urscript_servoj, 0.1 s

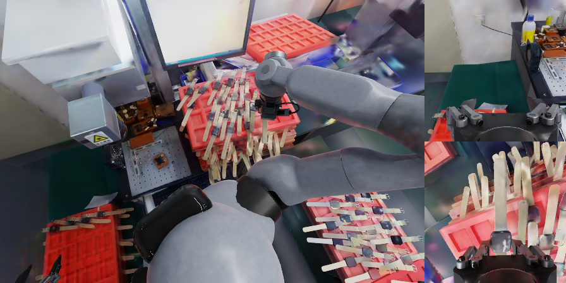R joints -34 -62 0 134 13 29 -61, 202 -460 505, 7 -28 -96, 75 65 -14, 36. L joints 134 -51 -112 -122 -52 35 51, 296 449 461, 73 -32 -60, -39 -92 2, 90. Camera 25 -31 1166, 31 -25 -92, -65 -76 -1
servoj([-0.5897, -1.0809, -0.0042, 2.3351, 0.2331, 0.5148, -1.0604]) # right
rq_move(152) # right
servoj([2.3438, -0.8943, -1.9537, -2.1375, -0.9051, 0.6094, 0.8843]) # left
rq_move(0) # left

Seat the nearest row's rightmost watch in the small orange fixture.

servoj([-0.6017, -1.0829, 0.0183, 2.3314, 0.2488, 0.5047, -1.0663]) # right
rq_move(192) # right
